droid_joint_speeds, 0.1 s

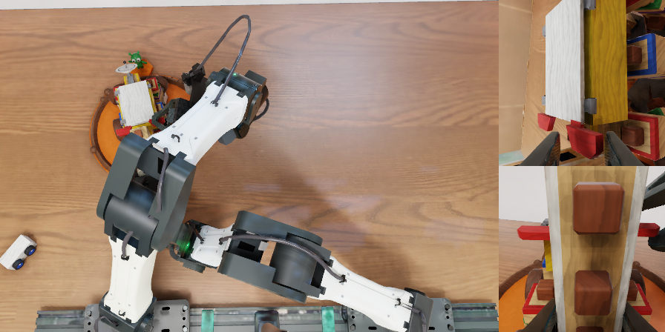R joints 71 146 81 65 55 -1, 320 235 95, 97 26 0, 26 -97 2, 34. L joints -31 123 92 -78 -56 -39, 374 203 140, 26 82 -51, 14 -56 -82, 28. Camera 23 33 887, 32 0 -95, -1 -100 0

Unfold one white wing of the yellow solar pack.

[0.00, 0.00, 0.00, 0.00, 0.00, 0.00, 0.64, 0.21, -0.57, -0.21, 0.41, 0.41, 0.40, 0.70]
